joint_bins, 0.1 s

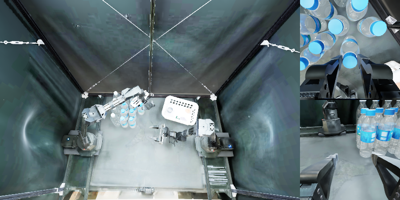R joints -10 23 51 0 -75 -1, 68 -4 106, 15 99 0, 99 -15 2, 63. L joints 33 24 -28 -1 93 75, 260 72 197, 0 -1 -100, 73 -68 1, 28. Camera -230 13 1252, 45 -1 -90, 1 -100 2

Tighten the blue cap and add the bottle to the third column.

129 128 128 127 127 128 254 129 128 129 128 127 128 65
